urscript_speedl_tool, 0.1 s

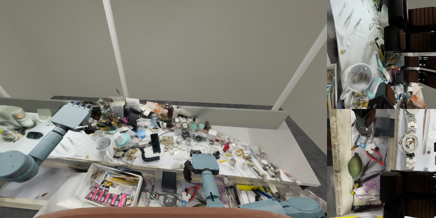R 149 673 329, -9 96 -25, -51 -26 -82, 129, tips -77 -48 122, -117 -191 103, -93 -205 97, -14 -82 62, 5 -92 53. L -328 447 453, -3 97 25, -11 -25 96, 36, tips -73 78 104, -75 122 111, -53 135 111, -12 83 62, 8 92 53. Base. Camera 698, 0 63 78, 100 1 0

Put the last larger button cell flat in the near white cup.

speedl(in_tool([0.005, 0.000, 0.012, 0.00, 0.00, 0.00]), a=5) # right
rq_move(25) # right
set_thumb([0.000, 0.000, 0.000]) # right
set_index([0.000, 0.000, 0.000]) # right
set_middle([0.000, 0.000, 0.000]) # right
set_ring([0.000, 0.000, 0.000]) # right
set_little([0.000, 0.000, 0.000]) # right
speedl(in_tool([0.000, 0.000, 0.000, 0.00, 0.00, 0.00]), a=5) # left
rq_move(192) # left
set_thumb([0.000, 0.000, 0.000]) # left
set_index([0.000, 0.000, 0.000]) # left
set_middle([0.000, 0.000, 0.000]) # left
set_ring([0.000, 0.000, 0.000]) # left
set_little([0.000, 0.000, 0.000]) # left
set_base([0.000, 0.000, 0.00])
